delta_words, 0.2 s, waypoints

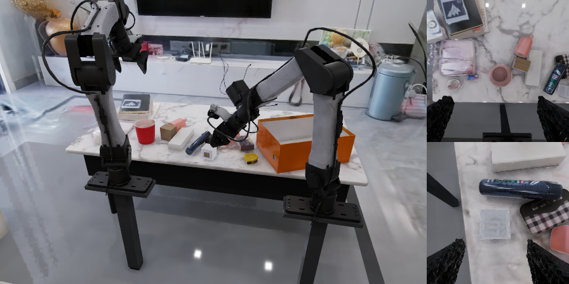R 13 523 951, -58 77 26, 42 1 91, 69. L -291 297 1063, 8 90 43, 98 1 -20, 94. Camera 602, 0 49 87, 100 0 0

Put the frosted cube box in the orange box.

R left 6 up 5 near 1 tipaway 1 ccw 2 tipleft 1 open 1 L right 0
